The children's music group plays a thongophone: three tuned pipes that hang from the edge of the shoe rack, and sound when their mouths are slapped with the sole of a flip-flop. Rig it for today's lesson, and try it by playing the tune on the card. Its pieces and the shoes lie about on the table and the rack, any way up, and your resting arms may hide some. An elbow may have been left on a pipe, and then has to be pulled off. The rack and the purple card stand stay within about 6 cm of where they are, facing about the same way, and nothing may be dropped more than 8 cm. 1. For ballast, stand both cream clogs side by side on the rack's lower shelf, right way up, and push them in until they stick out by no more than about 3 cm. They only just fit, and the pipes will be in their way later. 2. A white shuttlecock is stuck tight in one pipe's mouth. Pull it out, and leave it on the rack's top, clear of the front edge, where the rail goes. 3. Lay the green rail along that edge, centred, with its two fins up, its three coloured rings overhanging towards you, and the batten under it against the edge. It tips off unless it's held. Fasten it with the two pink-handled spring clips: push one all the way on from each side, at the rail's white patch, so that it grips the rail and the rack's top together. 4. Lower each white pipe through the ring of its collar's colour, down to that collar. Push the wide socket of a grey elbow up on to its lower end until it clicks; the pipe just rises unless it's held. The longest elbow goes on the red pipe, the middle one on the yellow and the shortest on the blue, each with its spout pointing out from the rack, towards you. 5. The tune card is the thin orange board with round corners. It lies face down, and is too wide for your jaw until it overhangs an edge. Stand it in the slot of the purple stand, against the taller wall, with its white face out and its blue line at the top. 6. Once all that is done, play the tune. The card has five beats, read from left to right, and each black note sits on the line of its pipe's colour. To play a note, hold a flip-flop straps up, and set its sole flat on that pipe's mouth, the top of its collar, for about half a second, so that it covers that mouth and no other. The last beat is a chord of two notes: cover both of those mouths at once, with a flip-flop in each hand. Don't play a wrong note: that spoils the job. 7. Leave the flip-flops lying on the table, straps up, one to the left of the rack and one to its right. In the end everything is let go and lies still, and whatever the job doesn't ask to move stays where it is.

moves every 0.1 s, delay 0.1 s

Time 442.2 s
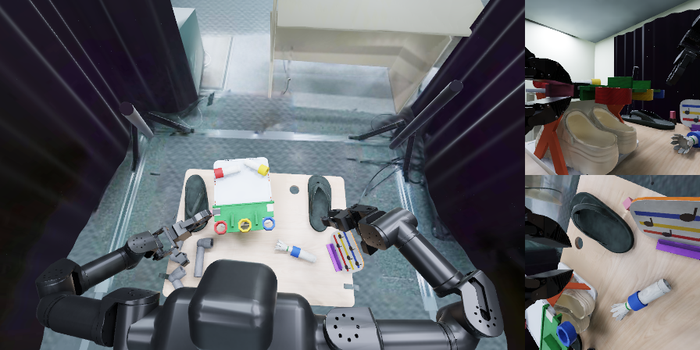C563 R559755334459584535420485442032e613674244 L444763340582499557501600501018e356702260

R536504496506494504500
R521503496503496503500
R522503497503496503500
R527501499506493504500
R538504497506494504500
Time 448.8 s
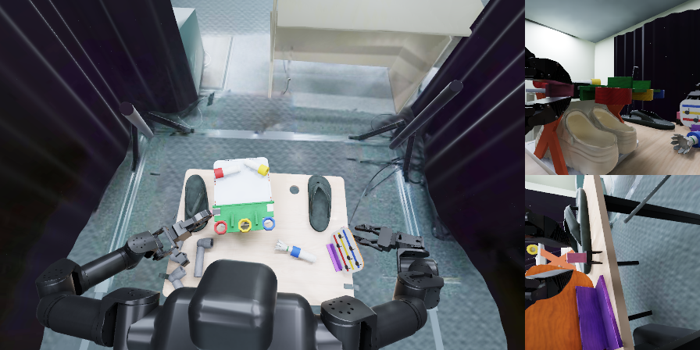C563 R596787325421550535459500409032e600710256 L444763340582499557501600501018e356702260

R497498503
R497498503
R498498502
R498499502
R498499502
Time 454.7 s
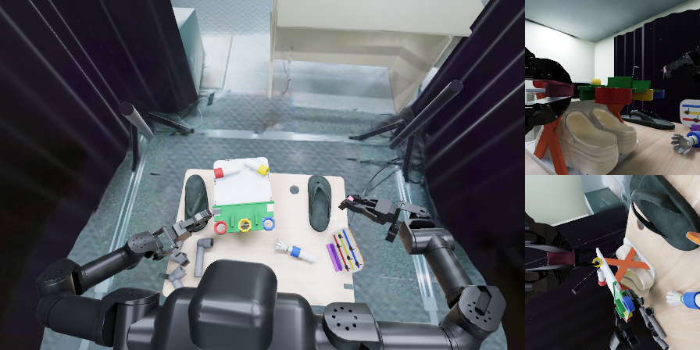C563 R574735344416531545446463425018e613677241 L444763340582499557501600501018e356702260

R469491503491507516490
R469496502490507516490
R469500500489507515490
R469498500490507515490
R469498500490507516490
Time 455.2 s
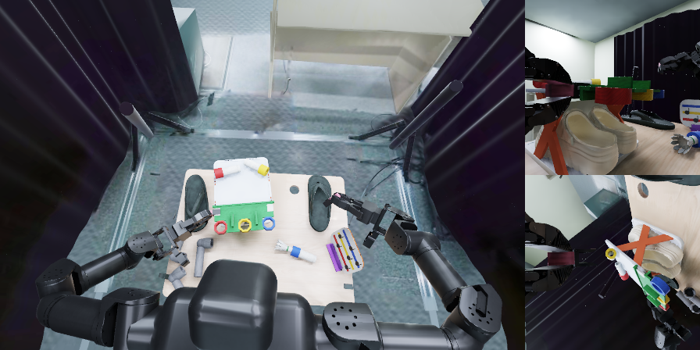C563 R561731346418517554449437442018e613676240 L444763340582499557501600501018e356702260

R469499500489507516490
R468498501490507515490
R468498500490507515490
R468500500490507516490
R468507500490507516490
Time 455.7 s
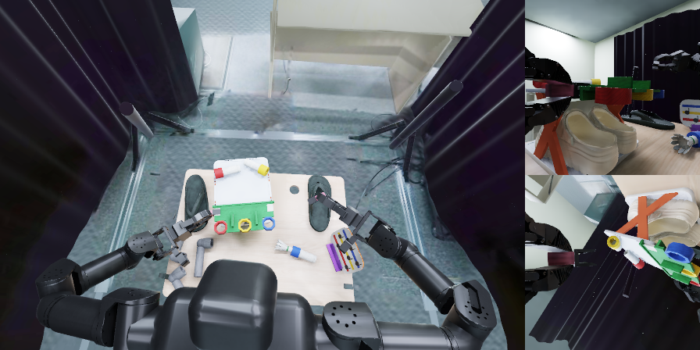C563 R548731347424506565461416463018e613678241 L444763340582499557501600501018e356702260

R467512500490507516490
R469520499490506515490
R470525499491506515490
R479520499493504510490
R481521498494503509490e494524505
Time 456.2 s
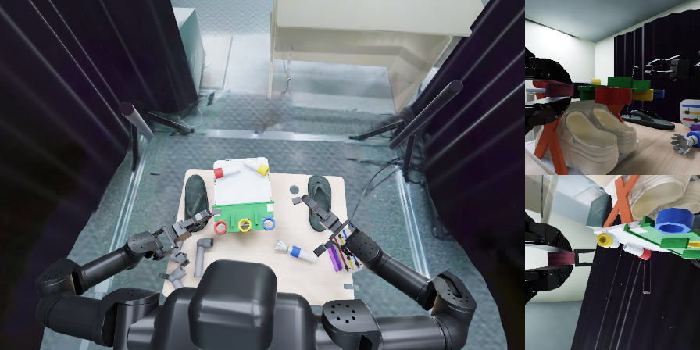C563 R535740348432500574480404482018e611687246 L444763340582499557501600501018e356702260

R483525502494505510490e492530506
R480530500493505510490
R487518500496503506490
R490514500497502505490
R491515501497502506490
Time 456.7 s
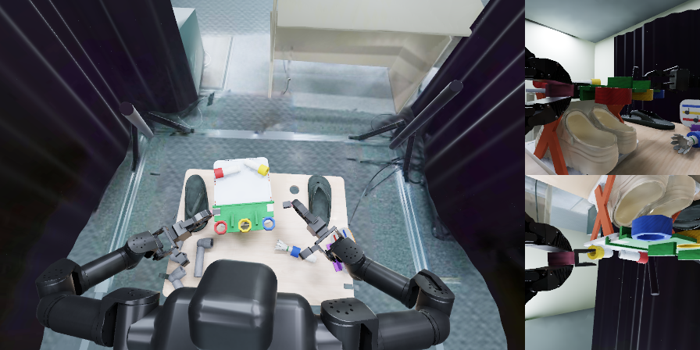C563 R529752348438499579492401492018e608698249 L444763340582499557501600501018e356702260

R489515500497501506490
R492512501498501504490
R494509501499501503490
R494507500499501503490
R495505500498501503490
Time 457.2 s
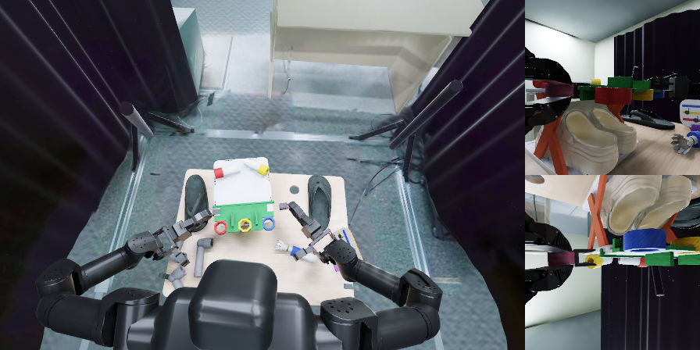C563 R526759348440498580498400496018e605704251 L444763340582499557501600501018e356702260

R495504500499501503490
R495504501
R495505500499501502490
R496503501498501502490
R496501500
